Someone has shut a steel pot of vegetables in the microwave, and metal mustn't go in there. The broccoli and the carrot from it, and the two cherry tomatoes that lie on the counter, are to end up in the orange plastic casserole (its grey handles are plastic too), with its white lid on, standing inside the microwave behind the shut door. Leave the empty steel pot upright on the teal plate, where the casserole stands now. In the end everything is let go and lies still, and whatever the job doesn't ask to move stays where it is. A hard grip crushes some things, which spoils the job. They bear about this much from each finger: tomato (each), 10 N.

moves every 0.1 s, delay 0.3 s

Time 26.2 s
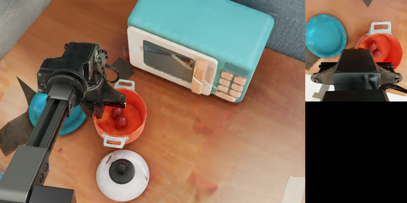C566 R484675324499600498401500516005

R560496483501500500495
R559498483501499500495
R558498484
R545507488501500500495
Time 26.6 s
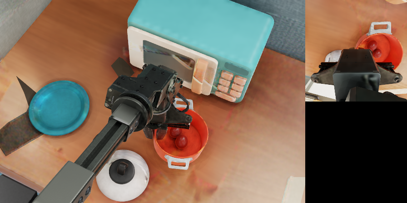C566 R510675314499600500401499511005

R535516492
R517518496
R505515500
R499507502
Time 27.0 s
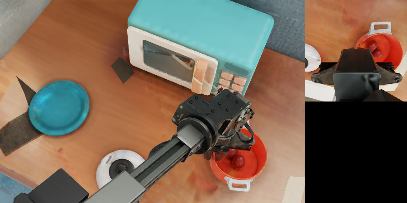C566 R525679308498600499401498510005

R499502501
R499501501500499501515
R499502501499499501515
R498501501499500501510
